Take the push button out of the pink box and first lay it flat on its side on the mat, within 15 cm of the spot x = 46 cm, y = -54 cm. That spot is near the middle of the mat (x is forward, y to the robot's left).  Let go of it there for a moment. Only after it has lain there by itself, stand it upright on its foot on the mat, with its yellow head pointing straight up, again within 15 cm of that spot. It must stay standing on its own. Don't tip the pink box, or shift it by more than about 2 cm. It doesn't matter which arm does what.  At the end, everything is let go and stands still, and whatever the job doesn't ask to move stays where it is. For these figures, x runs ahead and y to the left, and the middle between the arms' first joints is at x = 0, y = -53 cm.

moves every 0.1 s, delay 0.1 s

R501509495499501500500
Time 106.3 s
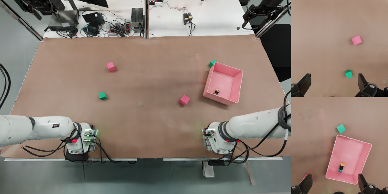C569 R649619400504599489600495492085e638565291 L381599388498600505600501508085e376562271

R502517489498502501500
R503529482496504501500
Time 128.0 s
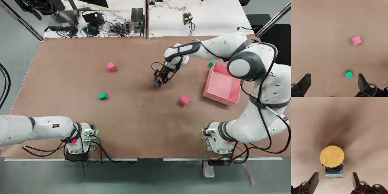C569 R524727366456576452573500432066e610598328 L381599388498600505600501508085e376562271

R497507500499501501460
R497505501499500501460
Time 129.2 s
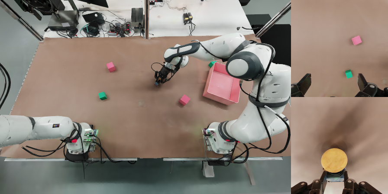C569 R523729366455575452573500431032e610599329 L381599388498600505600501508085e376562271

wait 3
R501494499505499495490
R501487499509499490490
R502483500515499484490
R505479499519499479490
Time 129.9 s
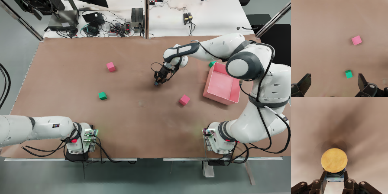C569 R521728367457579455573501432032e608598327 L381599388498600505600501508085e376562271

R509478498522500477490
R512479497523500476490
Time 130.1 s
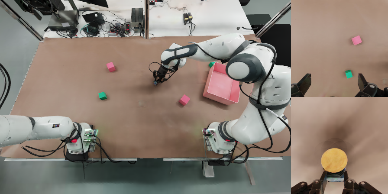C569 R520726367466586463573500432032e605594322 L381599388498600505600501508085e376562271

R515483497523500477490
R516487499523501477490
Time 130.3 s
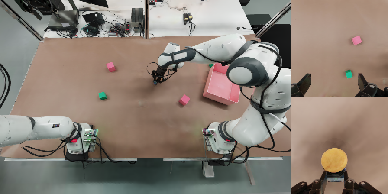C569 R520724367476593472574499433032e601591317 L381599388498600505600501508085e376562271

R516491501523501478490
R515493502523501479490
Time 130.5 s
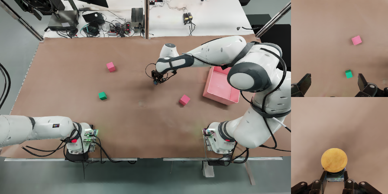C569 R521723366486597482574498433032e598588312 L381599388498600505600501508085e376562271

R513493503522501480490
R512492503522501480490
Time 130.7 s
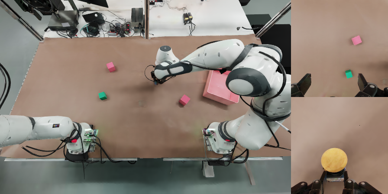C569 R522724366497600492574497433032e594588307 L381599388498600505600501508085e376562271

R511490505523501481490
R510489505523501481490
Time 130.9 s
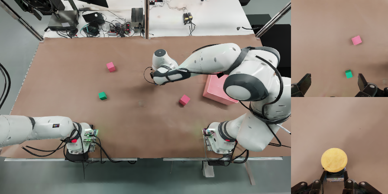C569 R522724367507600502573497432032e591588303 L381599388498600505600501508085e376562271

R510489504522501480490
R509490505522501480490
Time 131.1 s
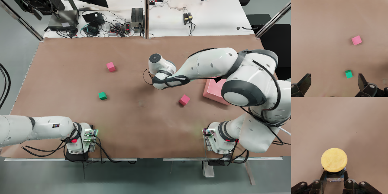C569 R523723366516598512573497432032e588587299 L381599388498600505600501508085e376562271

R507492508522501480490
R504493511523501480490
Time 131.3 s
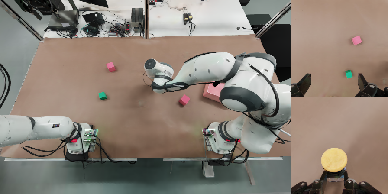C569 R524723365525595521573496432032e585588295 L381599388498600505600501508085e376562271

R502497514524500480490
R501500515524500480490
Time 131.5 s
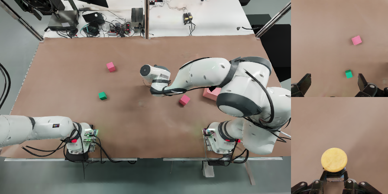C569 R525723365534589529572495431032e581590292 L381599388498600505600501508085e376562271

R499502515521500483490
R498503516518500487490
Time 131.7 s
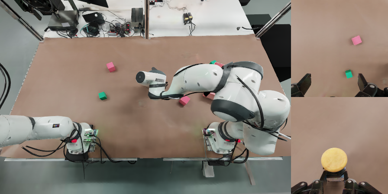C569 R526725364542583536572494431032e577594289 L381599388498600505600501508085e376562271

R498501517516500490490
R499499518515500491490
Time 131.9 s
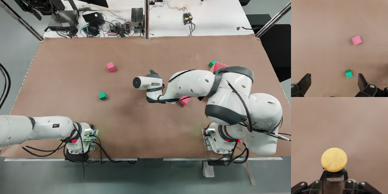C569 R525727364546579541571494430032e573598288 L381599388498600505600501508085e376562271

R499495517513500493490
R498491515511499495490
